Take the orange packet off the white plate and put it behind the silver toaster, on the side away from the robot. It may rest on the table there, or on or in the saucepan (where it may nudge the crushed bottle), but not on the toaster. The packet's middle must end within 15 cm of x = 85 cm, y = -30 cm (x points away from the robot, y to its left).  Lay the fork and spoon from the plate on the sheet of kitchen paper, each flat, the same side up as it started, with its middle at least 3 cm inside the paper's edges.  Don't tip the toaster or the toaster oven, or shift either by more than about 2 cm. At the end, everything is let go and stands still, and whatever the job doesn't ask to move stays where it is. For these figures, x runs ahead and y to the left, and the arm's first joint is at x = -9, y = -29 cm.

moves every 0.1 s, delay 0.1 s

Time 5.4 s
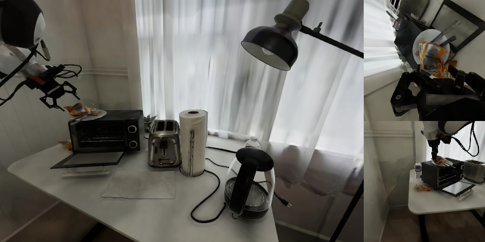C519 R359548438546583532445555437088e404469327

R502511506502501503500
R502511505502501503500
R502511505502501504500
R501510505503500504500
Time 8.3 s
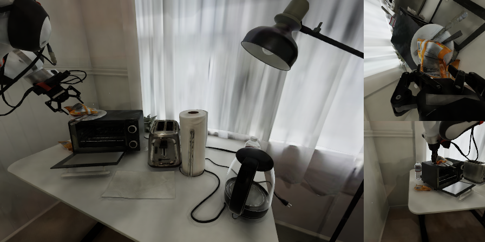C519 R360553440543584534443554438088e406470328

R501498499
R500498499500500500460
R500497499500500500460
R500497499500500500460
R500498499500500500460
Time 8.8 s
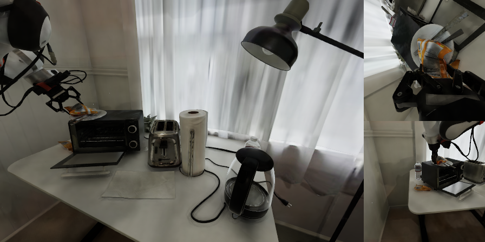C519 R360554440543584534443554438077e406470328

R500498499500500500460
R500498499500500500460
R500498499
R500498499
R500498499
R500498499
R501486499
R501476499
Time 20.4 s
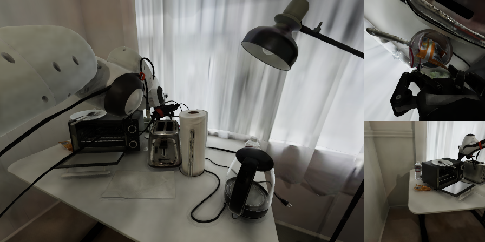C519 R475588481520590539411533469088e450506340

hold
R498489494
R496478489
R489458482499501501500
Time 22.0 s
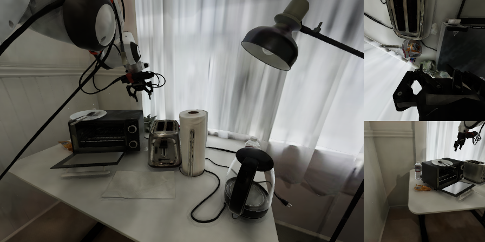C519 R442545463515596525402518489072e440471328

R426494451490509506494
R426493451490509506487
R427492452490509505493
R427492452491509505488
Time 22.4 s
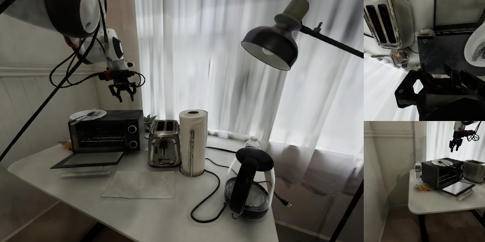C519 R420544454511598517401512498061e434466326

R427492453491509505494
R427492453491508505489
R428491453491508505494
R429491454491508506490
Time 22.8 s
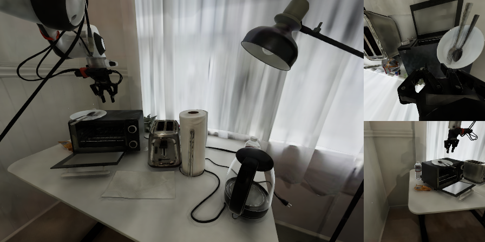C519 R398543445507599510400506507047e428463324

R430491454491508506495
R441491458491507505491
R451492462492506503500
R470493471494503502500
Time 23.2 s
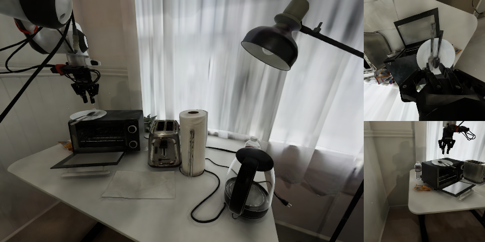C519 R376542436502600504401501516036e422462323

R484493478495501502500
R493493482495500501500
R496493483496500501500
R496493484496499501500
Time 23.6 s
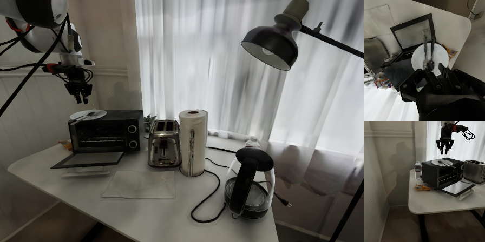C519 R373542434502600503402501518036e421462323

R496493485496499501500
R496493485496499501500
R496493485496499501500
R496493485496499501500
R496493485496499501500
R497493487497499501500
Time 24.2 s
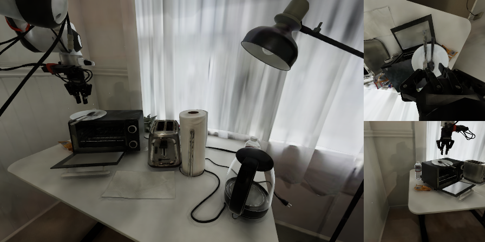C519 R373542433501600501402501519036e421462323

R497494491
R498497494
R499500496
R499501496
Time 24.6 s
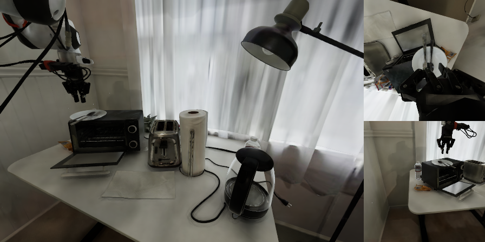C519 R372540432501600500402501519036e420461322

R499502496
R499502496
R500502497
R500502497
R500502497
R500502497
R500502497
R500501497
R500501497
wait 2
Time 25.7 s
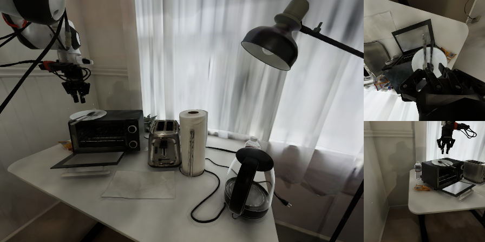C519 R372541431501600499402501518036e420461322

hold
hold
hold
hold
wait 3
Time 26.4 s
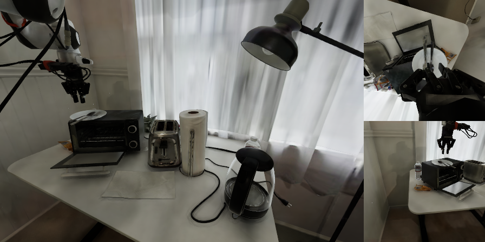C519 R372540430501600499402501518036e421461322

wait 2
R498510501501500500492
R498520501501500500492
R497531501501501500485
R498536502501501500490
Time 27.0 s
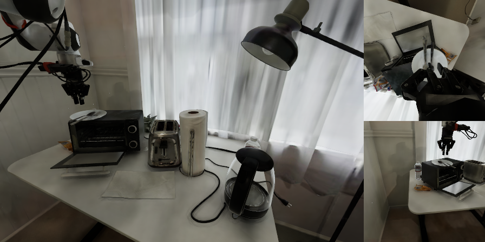C519 R372543429501600499401501517026e421461322

R499531504501502500494
R499529506
R499525507502503500500
R499523508502502499500
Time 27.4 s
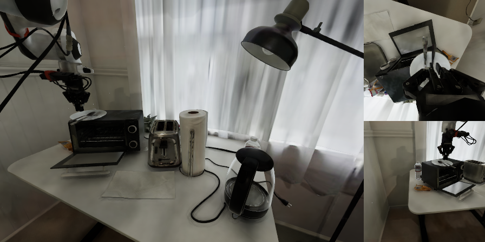C519 R372552428500600498401500517018e422461322

R499519508502502499500
R499517509502502499500
R499515510503502499500
R500515510503502499500
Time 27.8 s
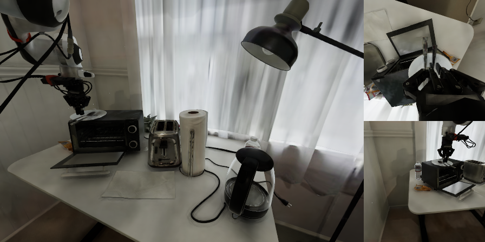C519 R371555428499600498401500517018e422462323

R500516510503502498500
R500516510502502498500
R500515510502502498500
R499512510502502498500
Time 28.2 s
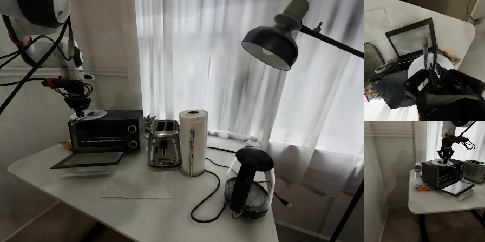C519 R372558427499600498401500517018e422462323

R499509510503502498500
R499507510503502498500
R499507510503502498500
R499506510502502498500
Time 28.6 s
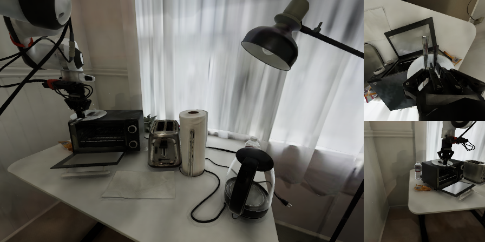C519 R372559428499600498402500517018e422463324

R499506510502502498500
R499506510502502498500
R499506510502502498500
R499506510502502498500
R498505509
R497504508
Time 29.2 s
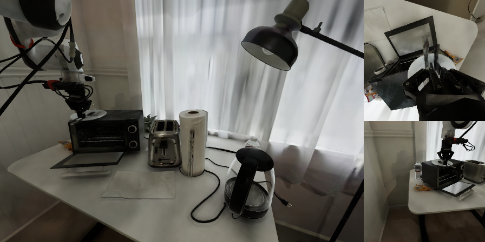C519 R372560428501600499402501518018e422463324

R497501507
R498499506
R499498506
R499499505
